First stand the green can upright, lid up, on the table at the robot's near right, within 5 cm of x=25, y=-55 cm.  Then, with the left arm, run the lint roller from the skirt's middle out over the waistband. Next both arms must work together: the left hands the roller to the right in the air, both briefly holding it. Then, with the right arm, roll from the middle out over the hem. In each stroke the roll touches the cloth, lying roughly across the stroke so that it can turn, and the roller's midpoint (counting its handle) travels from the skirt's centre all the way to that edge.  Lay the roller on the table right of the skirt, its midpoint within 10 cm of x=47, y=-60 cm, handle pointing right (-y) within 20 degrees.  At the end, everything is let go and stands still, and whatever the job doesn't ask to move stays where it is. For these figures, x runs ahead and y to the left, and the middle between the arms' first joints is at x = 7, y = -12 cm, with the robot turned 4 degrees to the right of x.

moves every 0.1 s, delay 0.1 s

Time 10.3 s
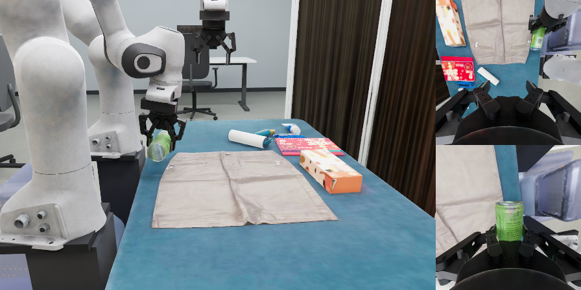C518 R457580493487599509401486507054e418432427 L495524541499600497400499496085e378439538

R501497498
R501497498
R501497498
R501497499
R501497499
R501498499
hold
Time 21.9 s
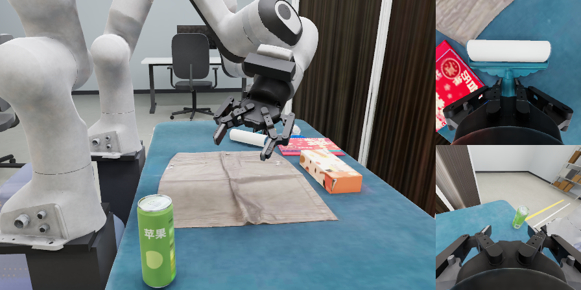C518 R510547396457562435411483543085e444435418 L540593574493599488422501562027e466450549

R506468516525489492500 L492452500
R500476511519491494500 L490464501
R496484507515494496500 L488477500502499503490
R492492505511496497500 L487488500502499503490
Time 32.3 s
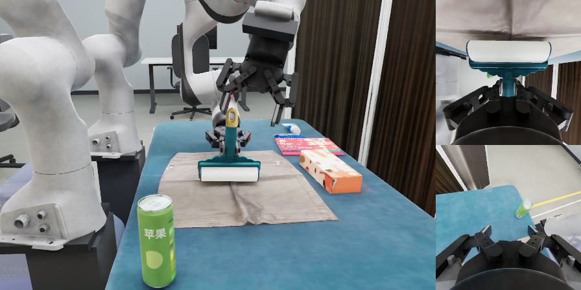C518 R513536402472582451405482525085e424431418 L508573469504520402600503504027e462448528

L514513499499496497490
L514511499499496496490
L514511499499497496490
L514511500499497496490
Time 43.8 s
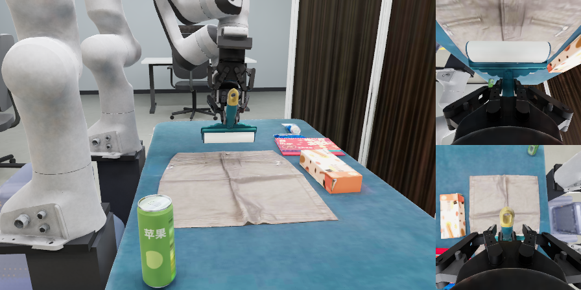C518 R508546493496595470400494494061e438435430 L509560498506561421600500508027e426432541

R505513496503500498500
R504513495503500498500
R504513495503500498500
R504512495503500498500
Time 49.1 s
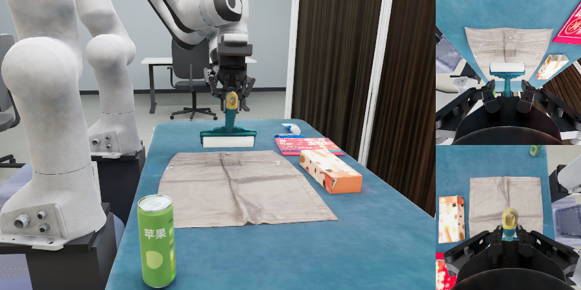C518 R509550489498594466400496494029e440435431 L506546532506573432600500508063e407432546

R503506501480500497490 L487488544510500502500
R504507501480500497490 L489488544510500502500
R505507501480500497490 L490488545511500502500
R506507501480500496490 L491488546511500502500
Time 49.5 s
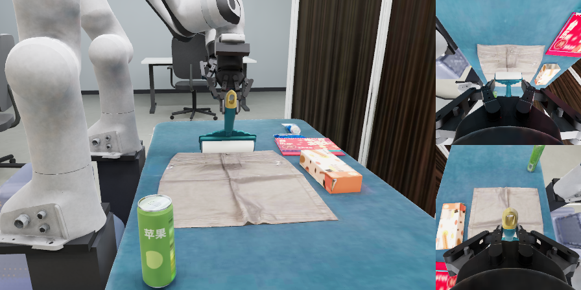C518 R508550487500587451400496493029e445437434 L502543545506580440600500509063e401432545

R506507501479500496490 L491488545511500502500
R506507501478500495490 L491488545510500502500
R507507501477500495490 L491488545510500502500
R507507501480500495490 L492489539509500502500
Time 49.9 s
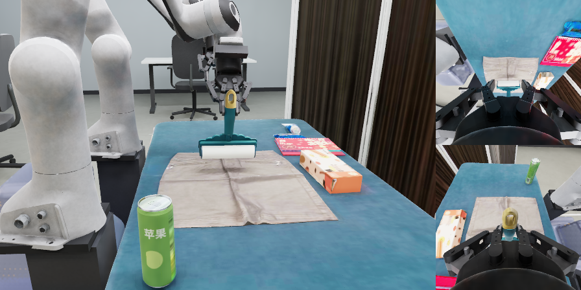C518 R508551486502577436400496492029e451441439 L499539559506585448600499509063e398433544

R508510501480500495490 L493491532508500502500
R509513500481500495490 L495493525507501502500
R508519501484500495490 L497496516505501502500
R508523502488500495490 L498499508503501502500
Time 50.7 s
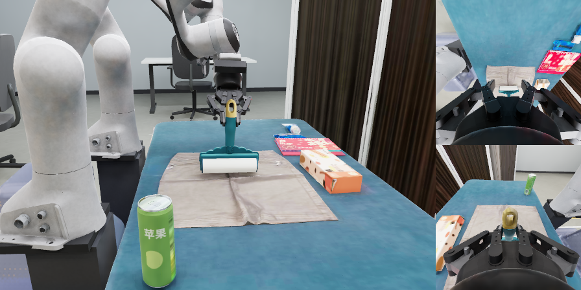C518 R509558485503562421400496493029e461451448 L497536570505589455599499510063e397433543

R506510502495499495490 L499501501
R505510502496499495490 L500501501
R505509503496499495490
R506511503496499495490
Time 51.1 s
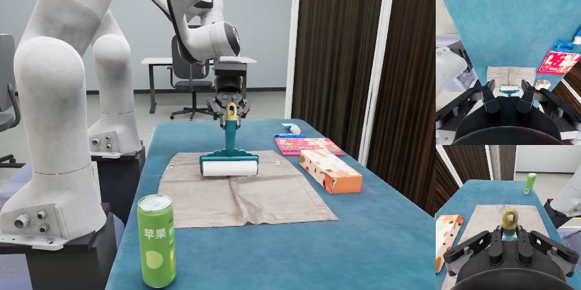C518 R509560485503561421400496493029e462452449 L496536571504590456600500510063e397433543

R506512503496499495490
R506512503497499495490 L502501499
R506513503497499496490 L502501499
R507513503497499496490 L502501499
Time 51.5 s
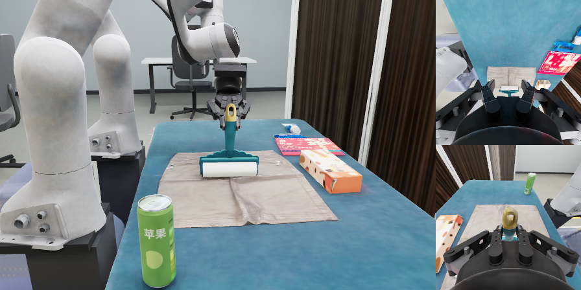C518 R508561485503561421400497493029e463452450 L496536571504590456600500510063e397433543

R507513503497499496490
R506512503497499496490
R506512503497498496490
R506512503497498496490
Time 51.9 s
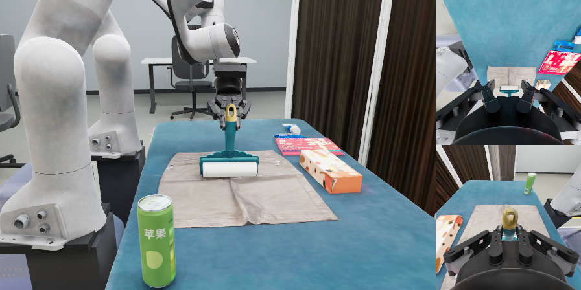C518 R508561485503561421400497493029e463452450 L497536570504590456600500509063e397433543

R506512503497498496490
R506512503497498496490
R506512503497498496490
R505512503497499497490
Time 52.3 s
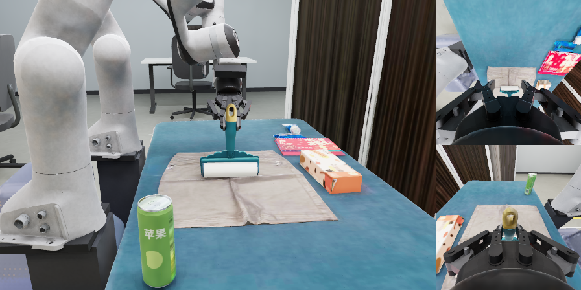C518 R509561485505560420400498493029e463453450 L497536570503590456600501509063e398433543

R505511503
R505511502
R505511501
R505511501
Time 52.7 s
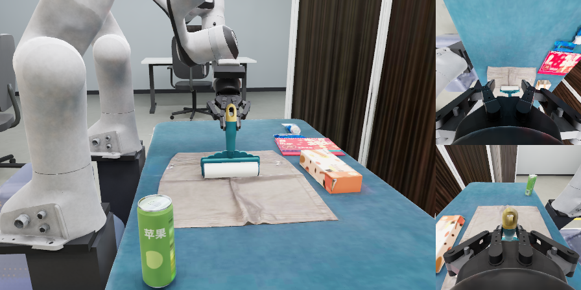C518 R509561485506558419400498492029e463453451 L497536570503590456600501509063e398433543

R505511501
R505511501
R505511498
R505511496
R504510489
R504510482
R504510472
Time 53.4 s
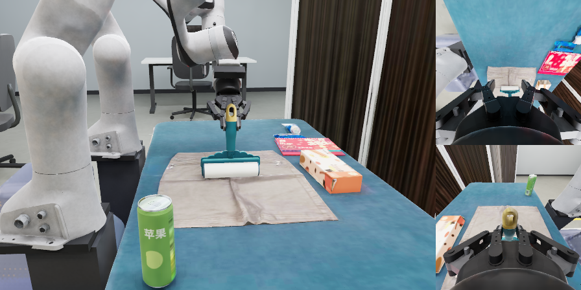C518 R509561485505558419400498492029e463453451 L497536570503590456600501509063e398433543

R504510463
R503510455
R503510451503499499490
R502510449504498499490
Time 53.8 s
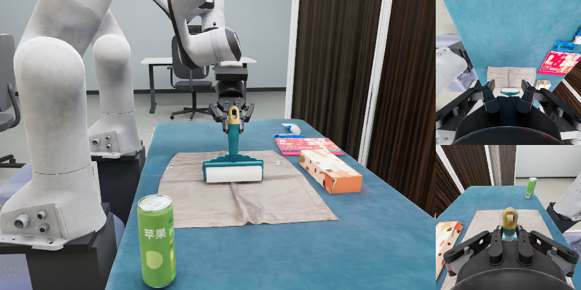C518 R511561477505556417400499494029e463452449 L497536570503590456600501509063e398433543

R500510448504498500490
R499510448504498500490
R498510448504497500490
R497510449504497501490
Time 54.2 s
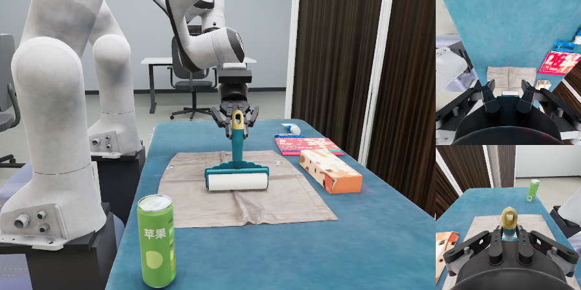C518 R512561466505556417400500494029e460447443 L497536570503590456600501509063e398433543

R497510449504497501490
R496509449504497501490
R496509449504498501490
R496509449504498501490
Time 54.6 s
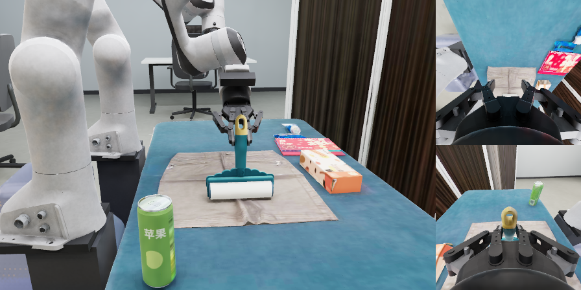C518 R514561451505556417400501494029e456443437 L497536570503590456600501509063e398433543

R495509449504498501490
R495509450504498501490
R494509450503498501490
R494509451503498501490
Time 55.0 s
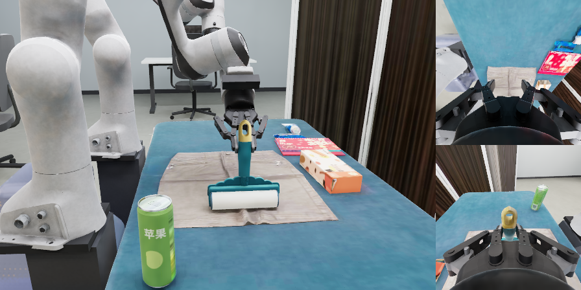C518 R515561439506556417400501494029e452440433 L497536570503590456600501509063e398433543

R494509451503498501490
R494509451504498502490
R493509451504498502490
R493506453504498502490
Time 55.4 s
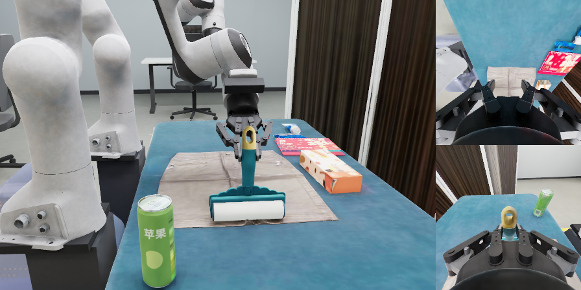C518 R517561425506555417400501494029e449437429 L497536571503590456600501509063e398433543

R492504455504498502490
R492493461504498501490
R493480465504498501490
R494474468508497501490
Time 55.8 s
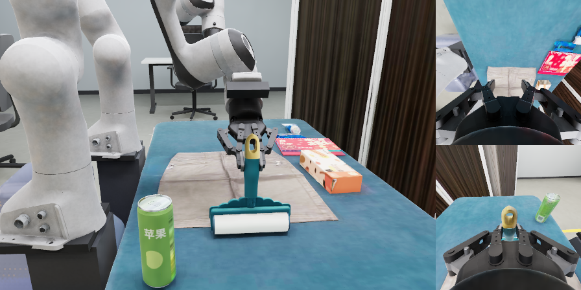C518 R517562413505557418400500494029e445435425 L497536571503590456600501509063e398433543

R497470467512497501490
R499476464519497501490
R498483461524498501490
R496492460528499501490
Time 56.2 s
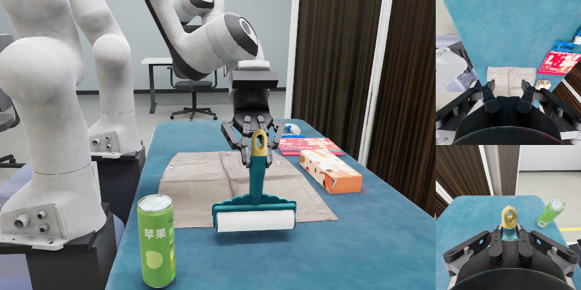C518 R520556404505566425400499493029e436433420 L497536571503590456600501509063e397433543

R495497461529499501490
R496502464530498501490
R497505467530498501490
R499508469530498501490
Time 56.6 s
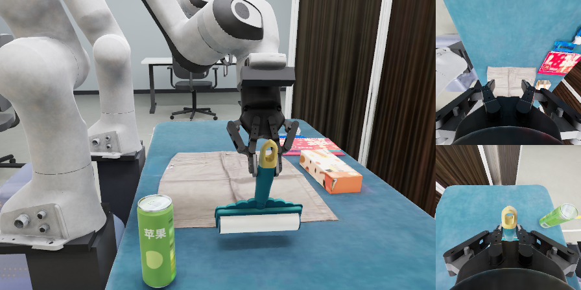C518 R521557391503584446400498492029e427431414 L497536571504590456600501509063e397433543

R501509471530498501490
R502512472530498501490
R505515473529498500490
R509519473529499500490
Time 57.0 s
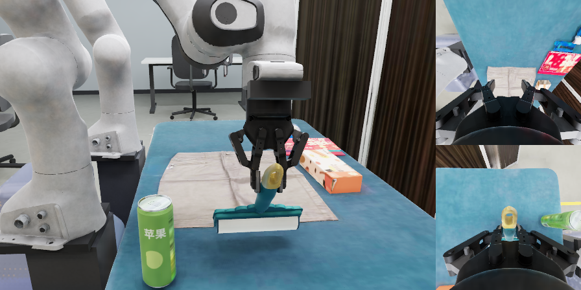C518 R521560382500596474400498492029e426431409 L497536571504590456600501509063e397433543

R513521472528499500490
R516524474528498501490
R518526475527498501490
R518528477527497502490
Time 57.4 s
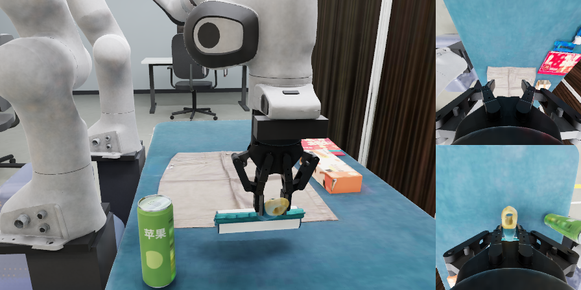C518 R522565373499600504400500492029e435433406 L497536571504590456600501509063e397433543

R517529479527497503490
R517530480528498503490
R516531479529498502490
R516532481529498502490
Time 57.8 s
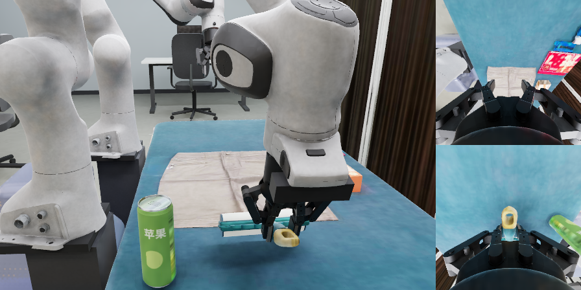C518 R525573368496595530400499490029e452439403 L497536571504590456600501509063e397433543

R516531484528498501490
R516524490522499500490
R516521494518499500490
R515517498515499499490
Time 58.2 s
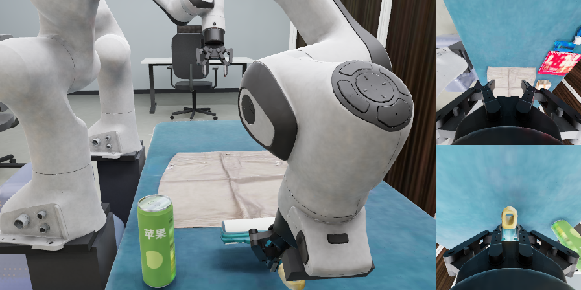C518 R526582362493586551401498489029e468449396 L497536571503590456600501509063e397433543

R514513501514499498490
R511507501511500498490
R509505501509500497490
R508503502507501497490
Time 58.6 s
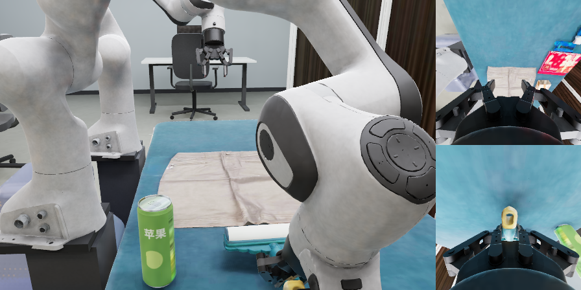C518 R528588361490581558401497488029e475456391 L497536571503590456600501509063e397433543

R507503503506501497490
R507503504505501497490
R506501505505501497490
R506501504505501497490
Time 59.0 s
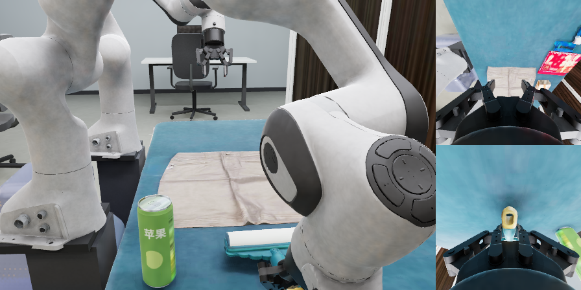C518 R528590361490580559401497488029e476458390 L497536571504590456600501509063e397433543

R506501504505501496490
R506500503505501496490
R506498503504501496490
R506497503504501497490
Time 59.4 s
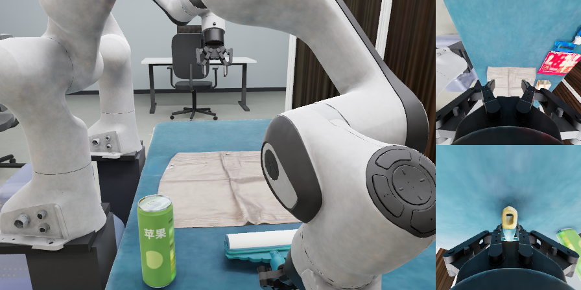C518 R528592361490580560401497487029e477459390 L497536571504590456600501509063e397433543

R506495503504502497490
R506495503504502497490
R506495503504502497490
R506495503504502497490
R506495503504502497490
R504495503504501497490
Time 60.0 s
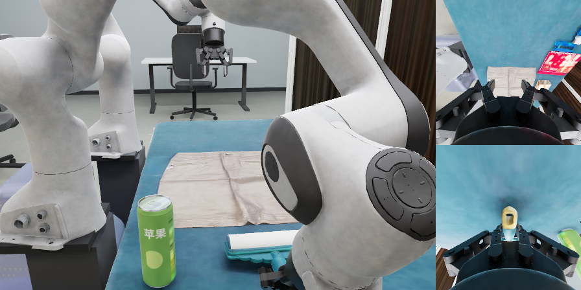C518 R529592361491579560401498488029e477459389 L497536571504590456600501509063e397433543

R502496502503500498490
R501498502
R500498502
R500499503
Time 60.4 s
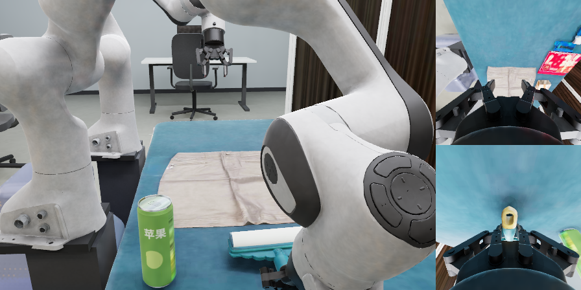C518 R530592361493578562401500489029e477459388 L497536571504590456600501509063e397433543

R500499502
R500499502
R500499502
R500499502
R500499502
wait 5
R500499500500500500535
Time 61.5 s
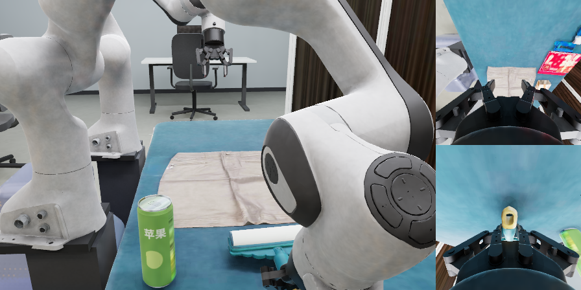C518 R530591362493578563401500488029e477459388 L497536571504590456600501509063e397433543

R500499500500500500535
R500499500500500500535
R499500499499500500527
R499501499499500500518
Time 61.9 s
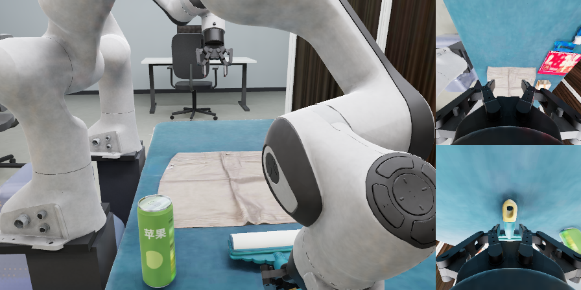C518 R530591362493577563401500488050e477459388 L497536571504590456600501509063e397433543

R499501499499500500510
hold
hold
hold
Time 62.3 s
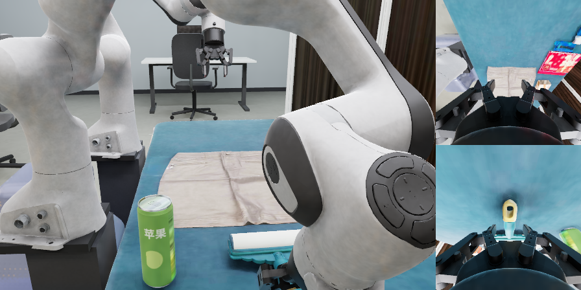C518 R530591362493577563401500488064e477459388 L497536571504590456600501509063e397433543

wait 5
R499497498
R499492496
R499479493
R500467489
R499451489495500500500
R497439491492500501500
R496427497486501501500
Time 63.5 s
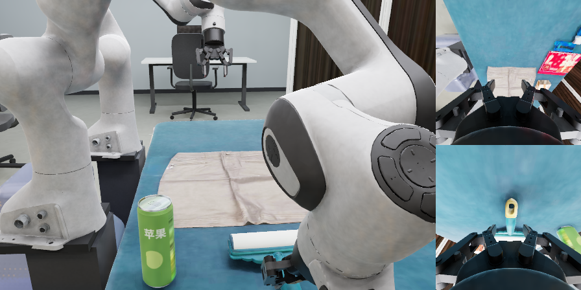C518 R531584358495579561401503488064e473456389 L497536571504590456600501509063e397433543

R493421504482501501500
R491422510479501501500
R490426513478501500500
R490443513482502499500
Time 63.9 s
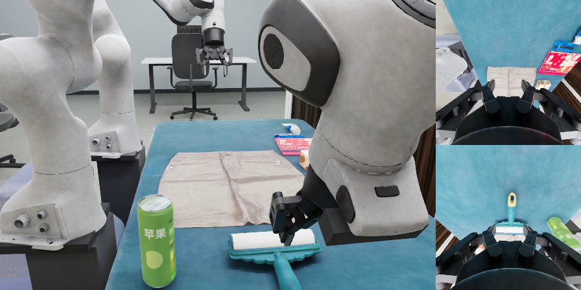C518 R533562356495588547401501487064e461444395 L497536571504590456600501509063e397433543

R489459511486502499500
R489480507491503500500
R489494504495502501500
R491503502497502502500
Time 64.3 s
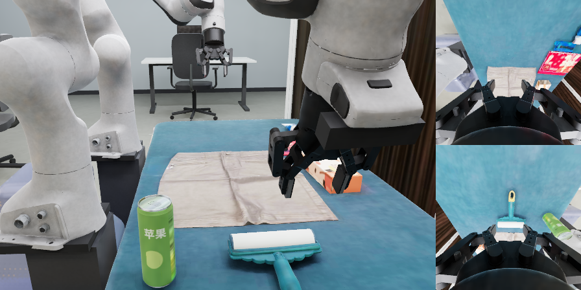C518 R532548358497593536401502487064e448437401 L497536571504590456600501509063e397433543

R493505501497502502500
R495505501497502502500
R496503501497502502500
R496502501497502502500
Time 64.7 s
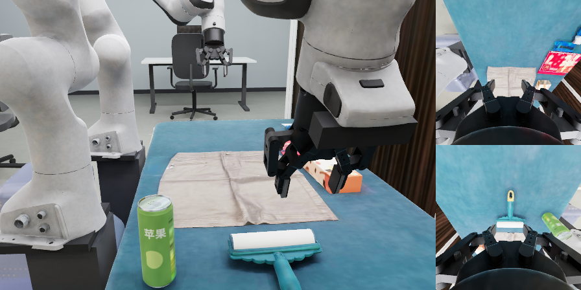C518 R531548358497593536401502487064e447436401 L497536571504590456600501509063e397433543

R496502501497501502500
R496502501497501502500
R496502501497501502500
R496502501497502502500
R496502501497502502500
R497501501
R497500501
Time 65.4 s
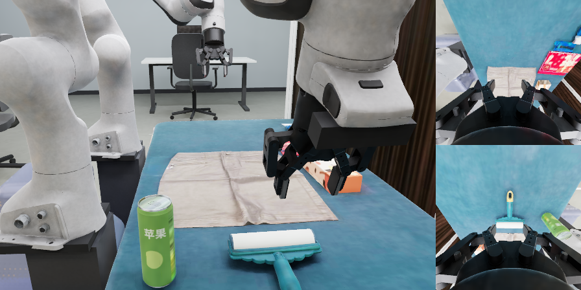C518 R531549358497594535401501488064e447436401 L497536571504590456600501509063e397433543

R497500501
R497500501
R497500501
R497500501
R497500501
R498500501
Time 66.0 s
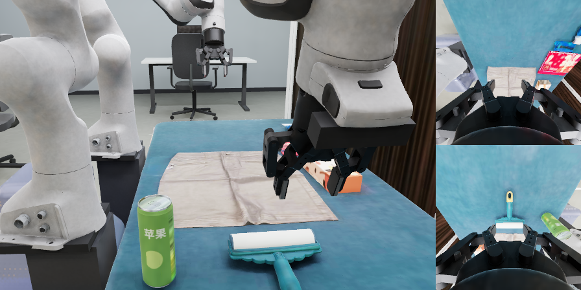C518 R531549358496594534401500488064e447436401 L497536571504590456600501509063e397433543

R498499501
hold
hold
hold
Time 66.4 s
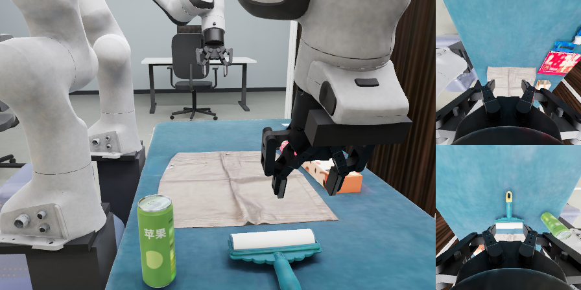C518 R530549359496594533401500489064e446436402 L497536571504590456600501509063e397433543

hold
hold
hold
hold
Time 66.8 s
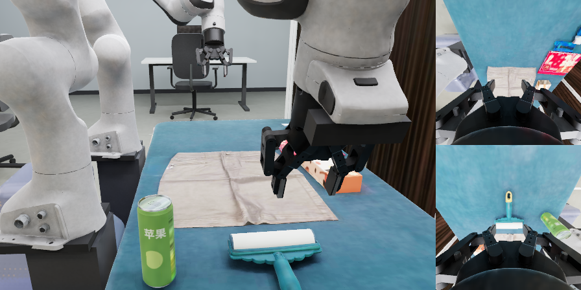C518 R530549359496594533401500489064e446436402 L497536571504590456600501509063e397433543

hold
hold
hold
hold
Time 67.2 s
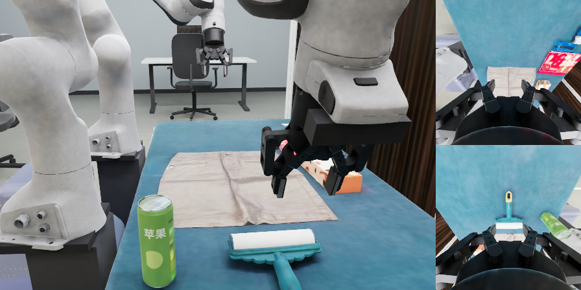C518 R530549359496594533401500489064e446436402 L497536570504590456600501509063e397433543

hold
hold
hold
hold
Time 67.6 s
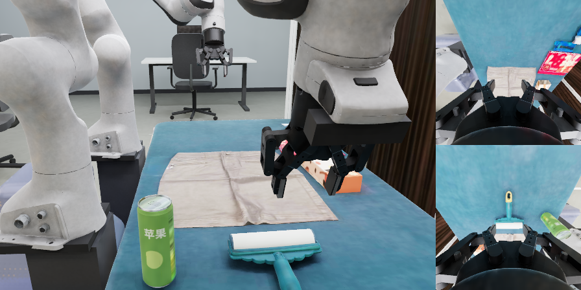C518 R530549359496594533401500489064e446436402 L497536570504590456600501509063e397433543

done
